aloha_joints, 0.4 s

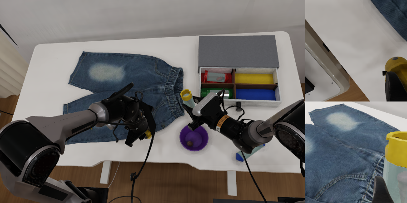R joints 38 119 -33 -10 -64 3, 323 -8 138, 64 70 -33, 73 -69 -5, 35. L joints -33 98 -46 -5 39 -91, 226 143 107, -2 -11 -99, 88 -47 3, 21. Camera 1 1 856, 41 15 -90, 5 -99 -14
[-0.576, 1.714, -0.806, -0.092, 0.678, -1.584, 0.21, 0.660, 2.070, -0.577, -0.167, -1.110, 0.054, 0.35]

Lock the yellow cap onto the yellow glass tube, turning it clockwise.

[-0.544, 1.773, -1.053, -0.302, 0.849, -1.428, 0.00, 0.626, 2.049, -0.490, -0.289, -1.047, -0.113, 0.00]
